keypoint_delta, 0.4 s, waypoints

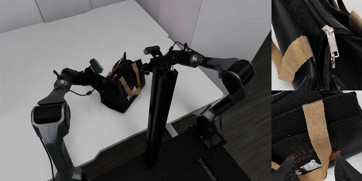R 41 739 702, -60 73 34, 74 34 58, 40. L -152 761 653, 57 66 49, 55 14 -82, 16. Camera 937, 0 79 61, 100 0 0

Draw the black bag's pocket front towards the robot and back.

R485522516500504489500497507 L500500500492497514509502487
